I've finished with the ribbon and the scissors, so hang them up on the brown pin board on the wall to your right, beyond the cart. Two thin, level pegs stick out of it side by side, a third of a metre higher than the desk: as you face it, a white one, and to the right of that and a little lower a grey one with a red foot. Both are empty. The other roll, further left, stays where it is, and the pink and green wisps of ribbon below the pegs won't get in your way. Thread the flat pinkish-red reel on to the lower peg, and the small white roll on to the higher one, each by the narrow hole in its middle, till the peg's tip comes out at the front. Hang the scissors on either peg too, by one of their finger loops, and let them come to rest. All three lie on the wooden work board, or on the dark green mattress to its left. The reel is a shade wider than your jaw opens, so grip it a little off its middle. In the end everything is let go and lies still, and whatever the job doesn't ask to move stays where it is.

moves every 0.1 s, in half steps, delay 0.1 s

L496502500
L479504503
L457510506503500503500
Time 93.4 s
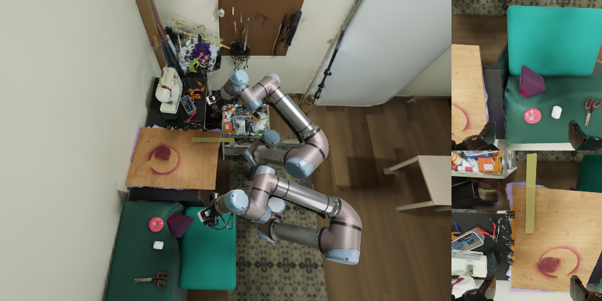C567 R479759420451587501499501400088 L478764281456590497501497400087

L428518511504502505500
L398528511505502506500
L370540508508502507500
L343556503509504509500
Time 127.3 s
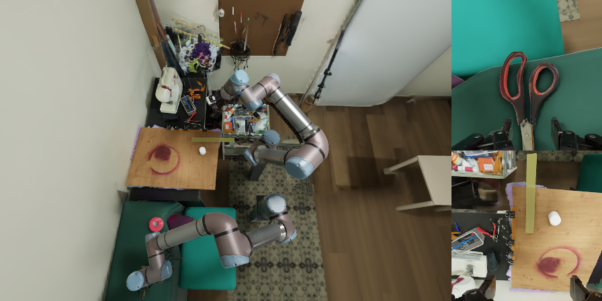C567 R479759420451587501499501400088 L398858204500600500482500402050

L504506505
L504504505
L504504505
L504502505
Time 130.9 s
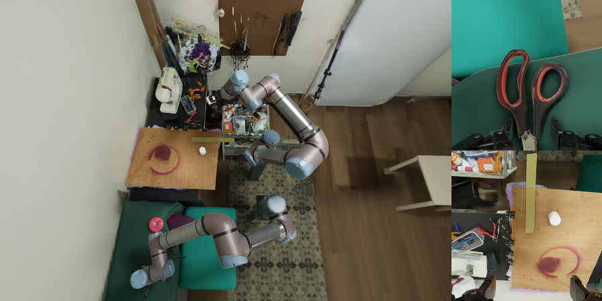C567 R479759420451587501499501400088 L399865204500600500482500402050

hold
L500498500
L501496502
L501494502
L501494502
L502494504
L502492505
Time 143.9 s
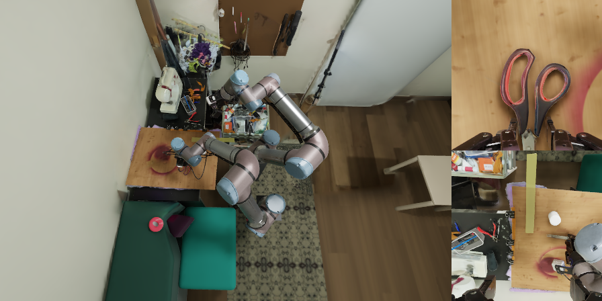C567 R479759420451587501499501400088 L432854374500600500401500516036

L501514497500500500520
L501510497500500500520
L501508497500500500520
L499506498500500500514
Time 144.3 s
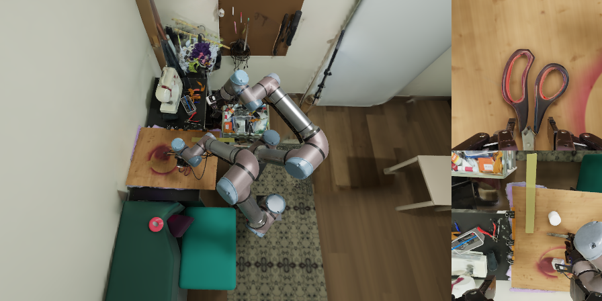C567 R479759420451587501499501400088 L432855374500600500401500516055

L499506498
L499504498
hold
hold
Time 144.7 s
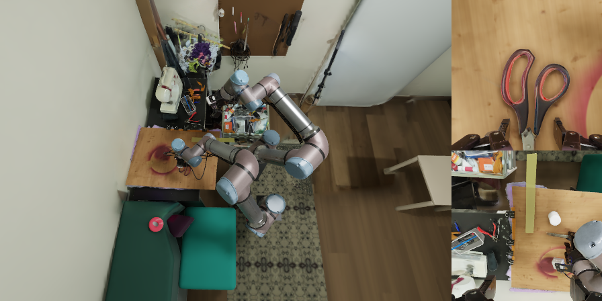C567 R479759420451587501499501400088 L432856374500600500401500516056

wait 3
L500472500
L500446500
L493414484500498500507
L482386469500496500507
L469382442500490500520
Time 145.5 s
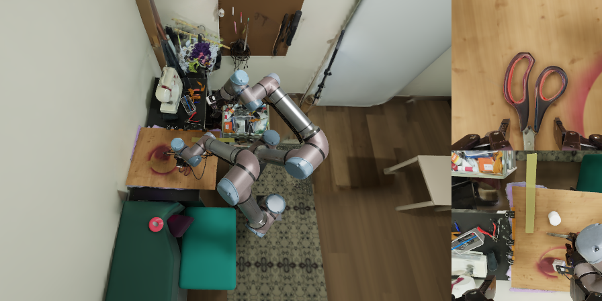C567 R479759420451587501499501400088 L432850373501600500401501516056

L459382420500488500520
L454388402501484502525
L450392393501484502524
L460418417501486502513
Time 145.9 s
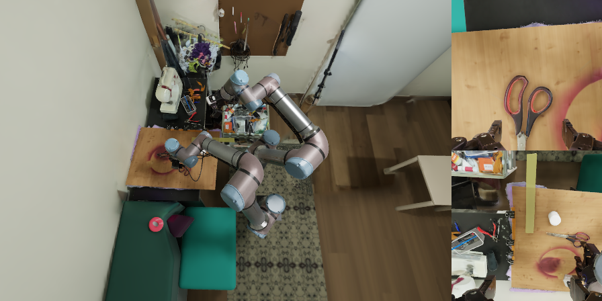C567 R479759420451587501499501400088 L427836363501600500401501510076

L472444443501490502512
L483466468
L491480484
L495488494
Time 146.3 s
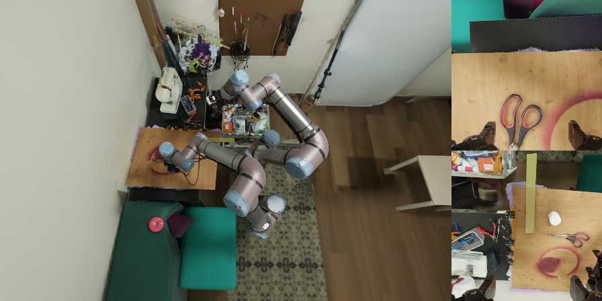C567 R479759420451587501499501400088 L424831356500600500400500506087

L497490497
L497492499
L500496500
hold
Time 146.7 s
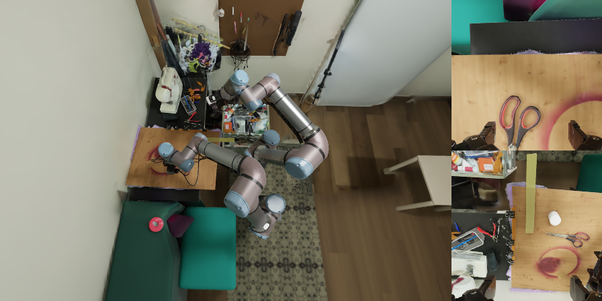C567 R479759420451587501499501400088 L423829356500600500400500506087

hold
hold
L484508485499496498500
L445524437499484498500
L390546363499468498500
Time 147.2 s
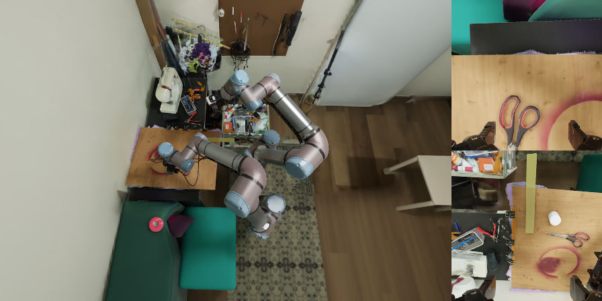C567 R479759420451587501499501400088 L422829355500600500400500505087

L339576274499448498500
L358568298500454500500
L342588233500444500500
L387568294500458500500
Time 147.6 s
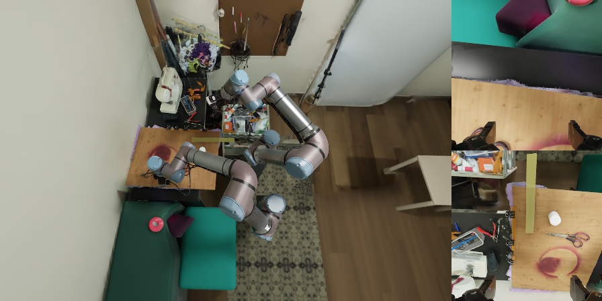C567 R479759420451587501499501400088 L405836332500600500401500487087

L381586236500448500500
L416568294500460500500
L415582249500454500500
L441564307500466500500
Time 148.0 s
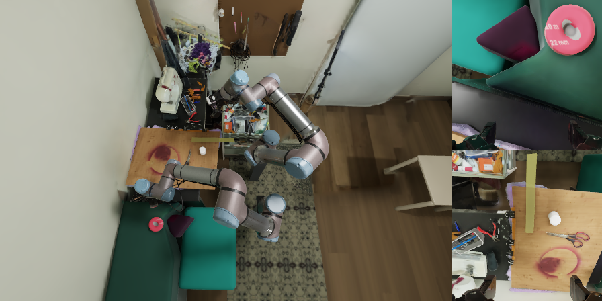C567 R479759420451587501499501400088 L392845304500600500405500468087

L447570289499462498500
L462562318499468498500
L473548363499476498500
L485532408500484500500
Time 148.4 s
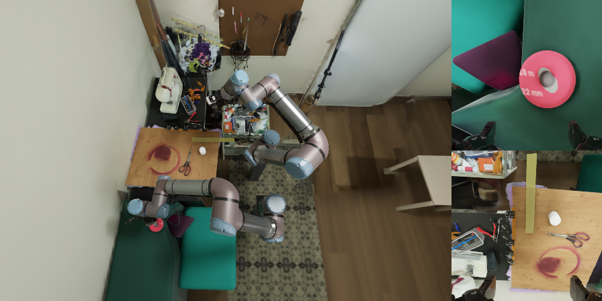C567 R479759420451587501499501400088 L386852281500600500411500455087

L492520449500492500500
L496512476
L497508488
L499508494
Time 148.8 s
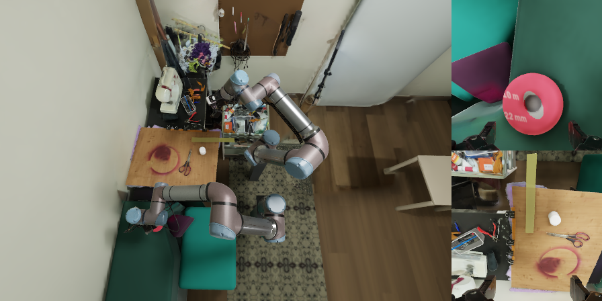C567 R479759420451587501499501400088 L385854275500600500413500452087

L499506498
L500504500
hold
hold
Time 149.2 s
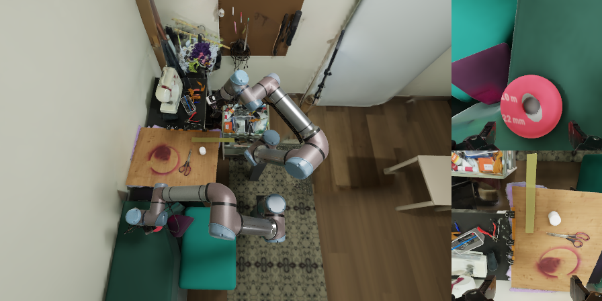C567 R479759420451587501499501400088 L385855274500600500413500451087

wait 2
L499510503
L498522505
L496534506
L496538506
L498544505
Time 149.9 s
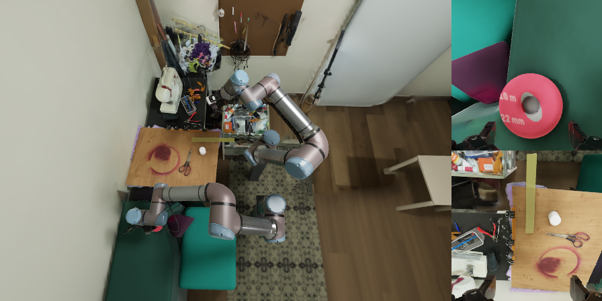C567 R479759420451587501499501400088 L385857275500600500412500452087

L499546503
L501550502
L501542502
L507536492
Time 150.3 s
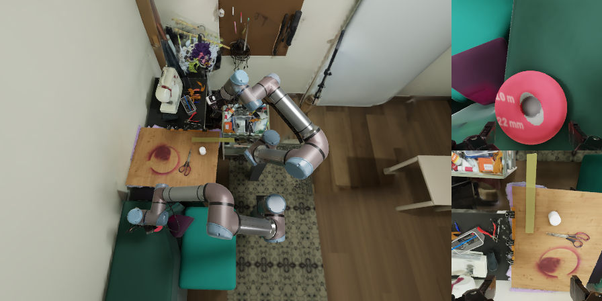C567 R479759420451587501499501400088 L384862275500600500412500452087

L511530482
L513522481
L511516482
L508510488
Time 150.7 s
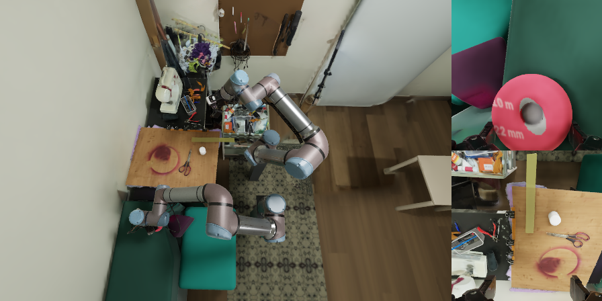C567 R479759420451587501499501400088 L385866274500600500412500452087

L506506493500500500460
L505504496500500500460
L503504497500500500460
hold
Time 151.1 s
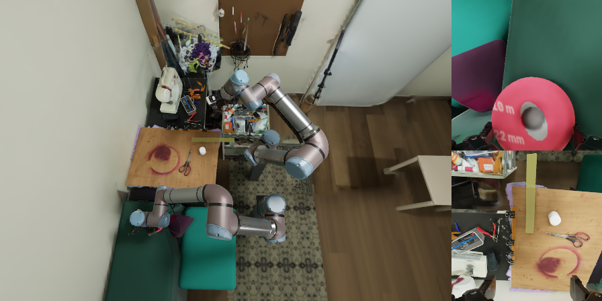C567 R479759420451587501499501400088 L386866273499600500412500452086

L504502498499500498460
L502502499499500498460
L502502499499500498460
hold
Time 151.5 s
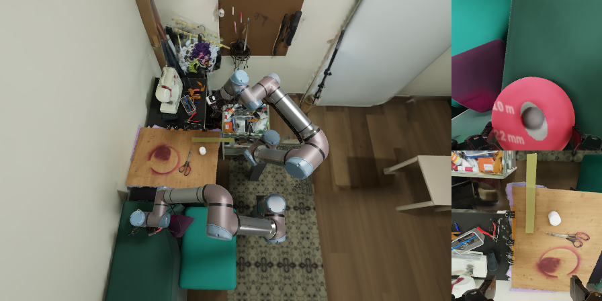C567 R479759420451587501499501400088 L386866273499600500412500452085

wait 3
L507466506
L512432512
L538404540
L557378568
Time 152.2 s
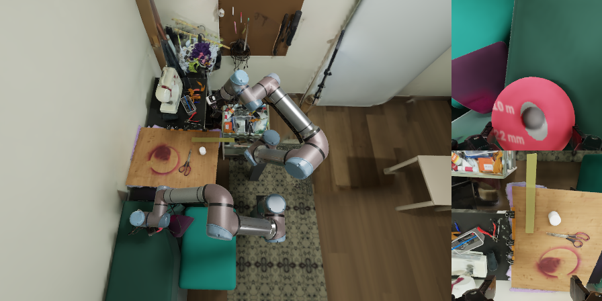C567 R479759420451587501499501400088 L387863273501600500412500452085

L579372592
L566400578
L574400587
L581398593
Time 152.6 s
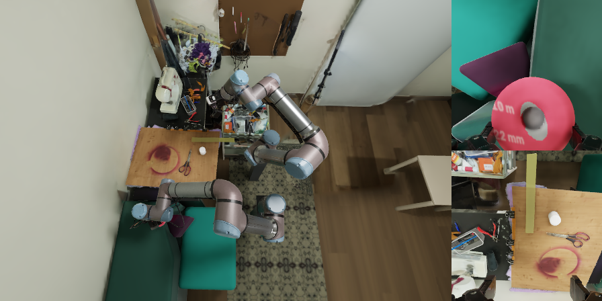C567 R479759420451587501499501400088 L395850283501600500412500452085

L591390604
L573410583
L577406588
L583402592
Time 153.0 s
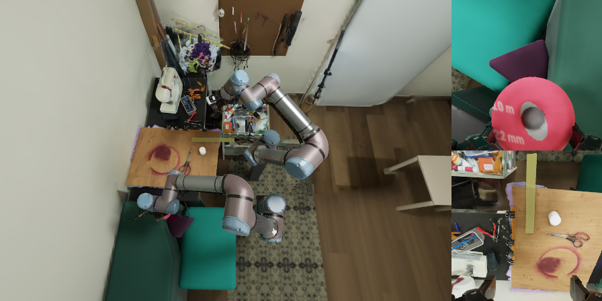C567 R479759420451587501499501400088 L405838294501600500412500452085

L590392602
L573412583
L577408588
L557432562
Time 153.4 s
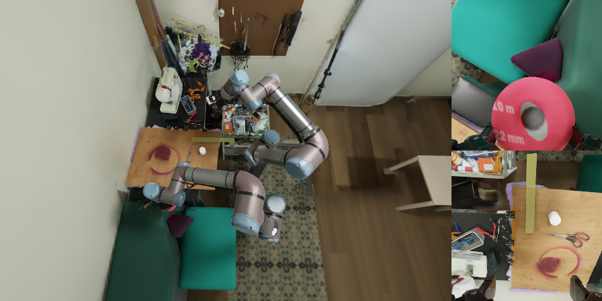C567 R479759420451587501499501400088 L415827304500600500412500452085

L540450545
L523468527
L511482515
L506488508
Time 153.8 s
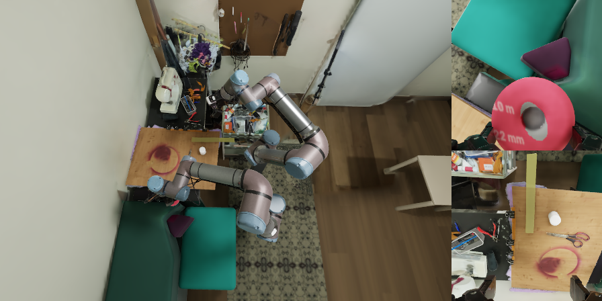C567 R479759420451587501499501400088 L419822309500600500412500452085

L502492504
L501496502
hold
hold
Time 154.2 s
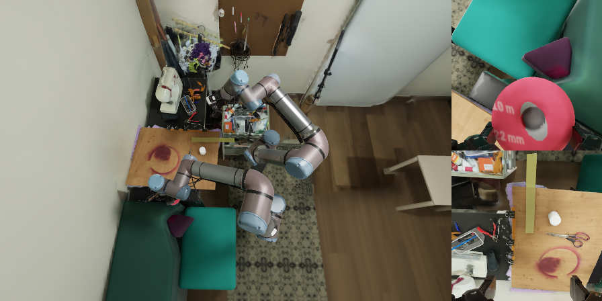C567 R479759420451587501499501400088 L420821310500600500412500452085

hold
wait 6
L511516528
L545558596
L604612681
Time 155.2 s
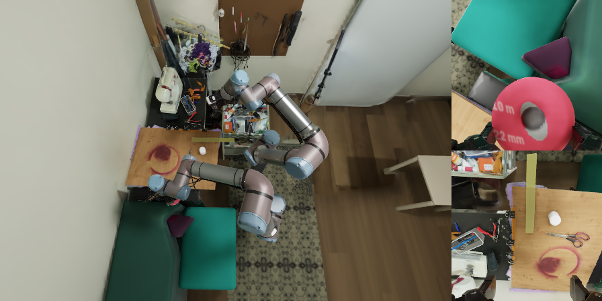C567 R479759420451587501499501400088 L420822312500600500412500452085

L600604668
L656636710
L628602657
L675624673
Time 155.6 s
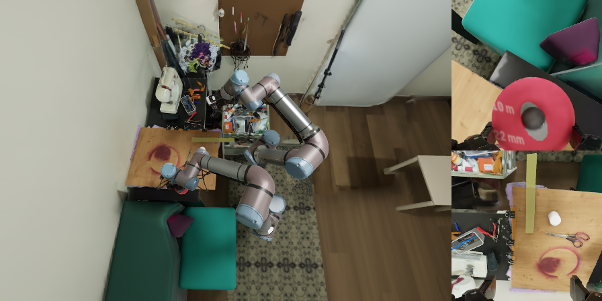C567 R479759420451587501499501400088 L434837334500600499412500452085

L638592626
L662600626
L646584601
L614562572
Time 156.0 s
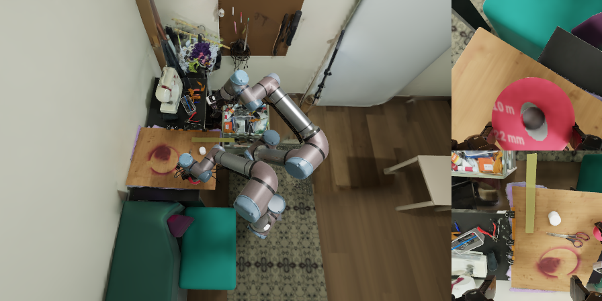C567 R479759420451587501499501400088 L452850350500600499412500452085

L575538545
L543520522
L520508511
L511502506
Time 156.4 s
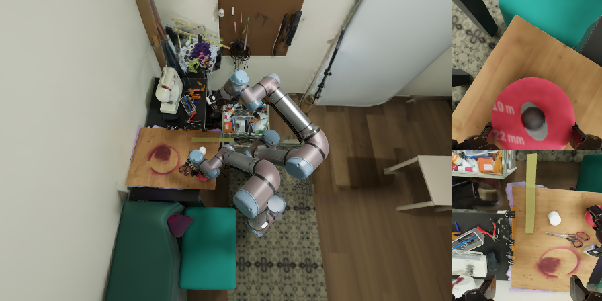C567 R479759420451587501499501400088 L461855356500600499412500452085

L505498502
L503498501
hold
hold
